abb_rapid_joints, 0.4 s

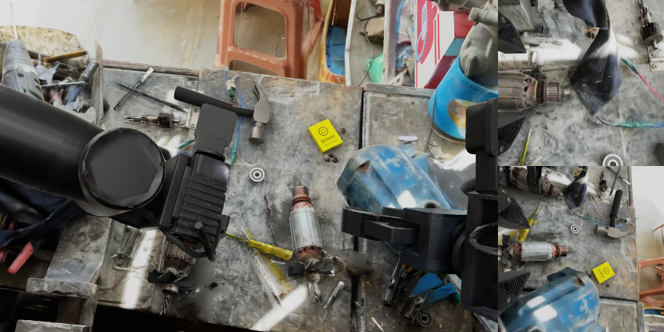R joints -109 -77 98 -146 -161 25 -59, 317 -109 202, 32 37 -87, 22 -93 -31, 51. L joints -115 38 -129 -135 168 -3 75, 302 147 48, 8 23 -97, -3 -97 -24, 74. Camera 155 12 725, 36 7 -93, 18 -98 0
T_ROB_R: MoveAbsJ [-109.2,-77.4,97.7,-146.1,-160.9,25.1,-58.7], vmax, fine, tool0;
T_ROB_R: g_MoveTo 51.3;
T_ROB_L: MoveAbsJ [-114.5,38.1,-129.3,-134.9,167.6,-3.5,74.9], vmax, fine, tool0;
T_ROB_L: g_MoveTo 74.3;

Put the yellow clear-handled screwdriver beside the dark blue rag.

T_ROB_R: MoveAbsJ [-107.8,-69.8,98.7,-141.4,-154.1,34.1,-53.6], vmax, fine, tool0;
T_ROB_R: g_MoveTo 52.4;
T_ROB_L: MoveAbsJ [-116.4,38.6,-126.0,-122.8,172.2,5.4,73.2], vmax, fine, tool0;
T_ROB_L: g_MoveTo 74.8;
